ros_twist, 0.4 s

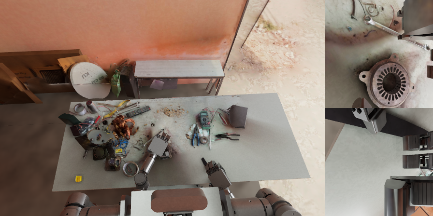R 208 -295 25, 30 -22 -93, -95 2 -32, 38, tips -59 -69 134, -69 -114 135, -45 -132 134, -6 -90 64. L 377 39 68, -10 -1 -99, 99 -6 -10, 113, tips -61 54 145, -87 179 129, -67 208 124, -11 105 32. Camera 32 41 1298, 47 -1 -88, -5 -100 -1

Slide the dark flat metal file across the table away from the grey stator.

right_twist: {linear: {x: 0.000, y: -0.010, z: 0.000}, angular: {x: 0.01, y: -0.01, z: -0.01}}
right_gripper: {position: 0.045}
right_thumb: {thumb_x: 0.000, thumb_y: 0.000, thumb_z: 0.000}
right_index: {index_x: 0.000, index_y: 0.000, index_z: 0.000}
right_middle: {middle_x: 0.000, middle_y: 0.000, middle_z: 0.000}
right_ring: {ring_x: 0.000, ring_y: 0.000, ring_z: 0.000}
left_twist: {linear: {x: 0.000, y: 0.000, z: 0.000}, angular: {x: 0.00, y: 0.00, z: 0.00}}
left_gripper: {position: 0.114}
left_thumb: {thumb_x: 0.000, thumb_y: 0.000, thumb_z: 0.000}
left_index: {index_x: 0.000, index_y: 0.000, index_z: 0.000}
left_middle: {middle_x: 0.000, middle_y: 0.000, middle_z: 0.000}
left_ring: {ring_x: 0.000, ring_y: 0.000, ring_z: 0.000}
